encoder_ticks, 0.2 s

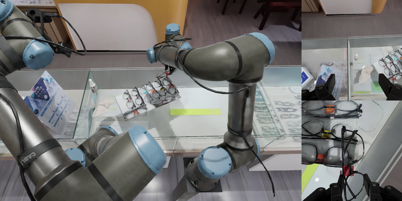R joints -67 -118 -94 -58 89 -100, 632 -159 60, 0 1 -100, 84 54 0, 44. L joints -46 -55 -109 -85 72 42, 380 343 420, 49 -1 -87, -2 -100 0, 88. Camera -196 -28 916, 57 -1 -82, -2 -100 0
1286,705,974,1386,3059,911,44,1525,1423,809,1077,2862,2522,88

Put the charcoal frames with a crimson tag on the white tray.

1413,716,955,1398,3057,741,4,1525,1423,809,1077,2862,2522,88
